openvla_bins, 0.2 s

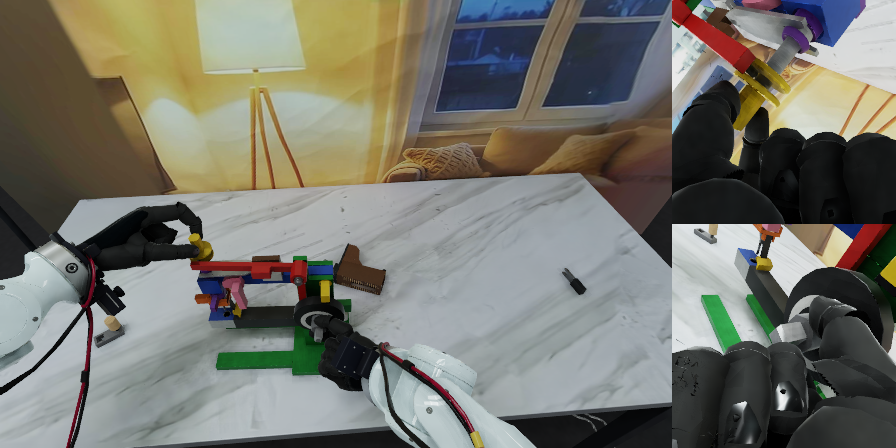R -29 172 604, -51 -66 55, 22 -72 -66, 22, tips 17 -129 201, 26 -146 198, -1 -111 118, 8 -116 107, 22 -114 97. L -211 27 551, 97 13 18, -7 -62 78, 16, tips -8 144 195, 0 156 186, -10 125 107, -2 127 93, 8 125 80. Camera 704, -2 -72 -70

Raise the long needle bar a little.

128 128 128 128 128 128 83 126 130 129 128 127 129 128 128 128 128 128 128 128 128 128 128 128 128 128 128 128 61 127 126 129 128 129 129 128 128 128 128 128 128 128 128 128
